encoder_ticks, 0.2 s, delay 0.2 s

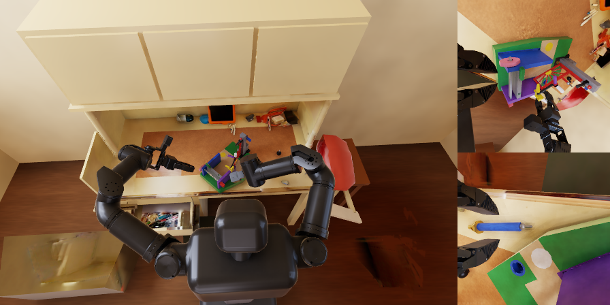R joints 73 -157 -61 -113 -41 77 36, 464 -152 38, 24 -27 -93, 96 18 19, 42. L joints 59 128 39 -83 98 27 -58, 483 210 143, -3 -82 -57, -72 -38 58, 17. Camera -165 36 1249, 55 -2 -83, -5 -100 -1
2884,256,1352,766,1586,2929,2457,42,2718,3499,2488,1104,3167,2358,1385,17

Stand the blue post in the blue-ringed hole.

2892,242,1380,796,1557,2900,2417,42,2718,3499,2488,1104,3167,2358,1385,17
